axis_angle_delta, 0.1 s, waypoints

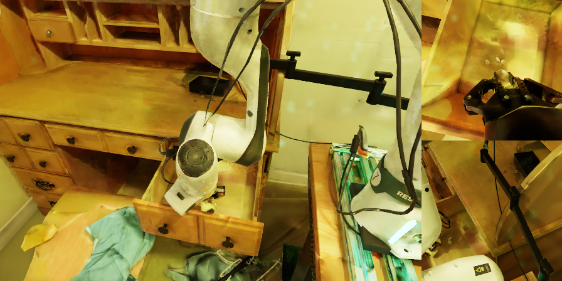R 439 -65 -104, 12 -45 -89, -96 -27 0, 33. Camera 282 418 509, 20 -77 -61, -97 -25 0

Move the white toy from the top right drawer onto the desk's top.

position: 0.1 0.0 0.0; rotation: -0.39 0.06 0.92 0.2; gripper: 0.0
